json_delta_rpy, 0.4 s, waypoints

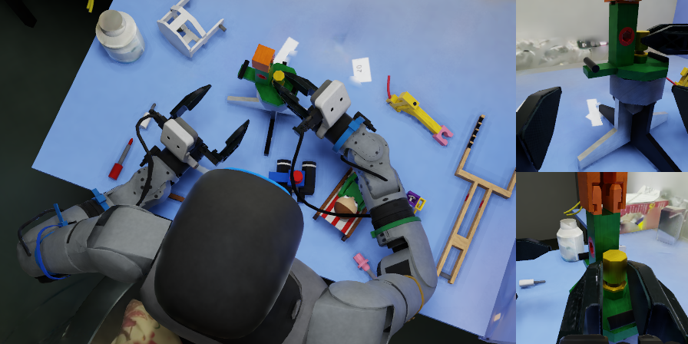R 312 52 155, 36 93 -1, 93 -36 0, 17. L 247 125 131, 92 -38 10, -38 -93 1, 81. Camera -14 -32 1008, 20 8 -98, 36 -93 0

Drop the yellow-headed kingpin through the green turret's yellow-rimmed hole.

{"right": {"position": {"x": -0.4, "y": 0.0, "z": -2.7}, "grip": 0.37}, "left": {"position": {"x": 0.1, "y": -0.1, "z": 0.0}, "rotation": {"roll": -0.1, "pitch": 0.1, "yaw": 0.1}, "grip": 1.00}}
